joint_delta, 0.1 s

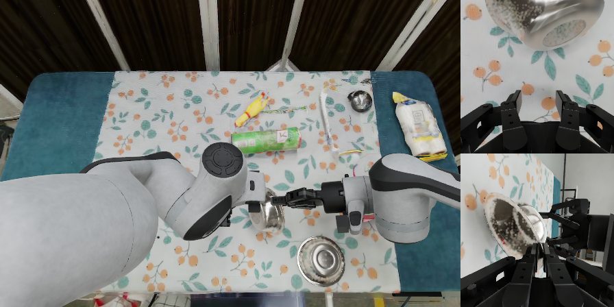R joints -85 52 66 -147 26 138 91, 393 -124 116, -5 94 -34, -2 34 94, 7. L joints -11 11 -19 -146 9 156 4, 383 11 70, 0 0 -100, -100 -5 0, 45. Camera 199 -12 850, 40 2 -92, 6 -100 0

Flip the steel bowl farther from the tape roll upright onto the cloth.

R507505503495506513500493 L500497500500500499500499
